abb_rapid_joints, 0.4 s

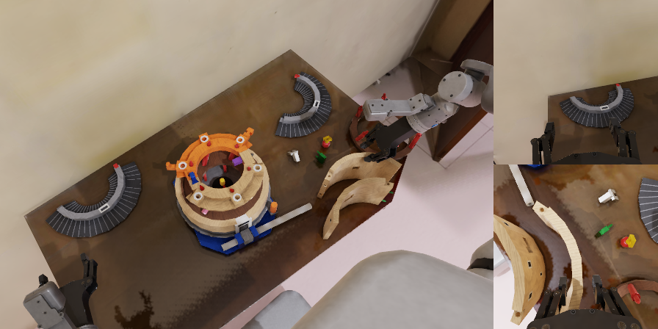R joints 77 101 -111 -88 39 -2 51, 283 -483 135, 30 41 -86, 82 -57 1, 33. L joints -14 68 56 -121 -58 -9 42, 469 217 214, 96 -15 -25, -16 -99 -1, 72. Camera 130 48 901, 37 -31 -88, -65 -76 0
T_ROB_R: MoveAbsJ [76.8,100.5,-111.0,-87.9,39.4,-2.1,50.7], vmax, fine, tool0;
T_ROB_R: g_MoveTo 32.6;
T_ROB_L: MoveAbsJ [-13.6,67.5,56.1,-120.6,-58.1,-8.8,41.6], vmax, fine, tool0;
T_ROB_L: g_MoveTo 72.0;

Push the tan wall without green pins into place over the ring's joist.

T_ROB_R: MoveAbsJ [75.7,97.5,-113.5,-87.1,40.6,-2.8,47.2], vmax, fine, tool0;
T_ROB_R: g_MoveTo 32.1;
T_ROB_L: g_MoveTo 72.4;
